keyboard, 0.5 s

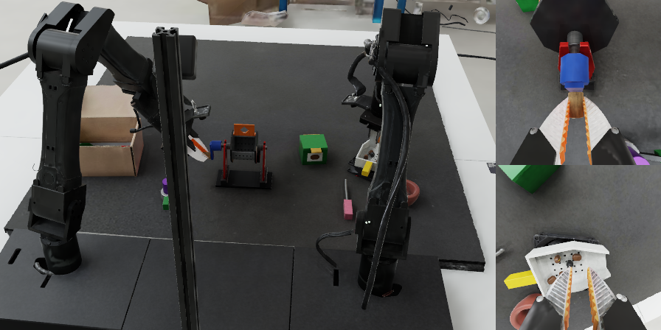R 298 740 1120, -1 99 15, 57 -12 81, 19. L -100 742 1068, 67 74 -4, -7 1 -100, 15. Camera 813, 0 59 81, 100 0 0

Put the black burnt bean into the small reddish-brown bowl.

R> f4 s3 k1 x1 L> x15
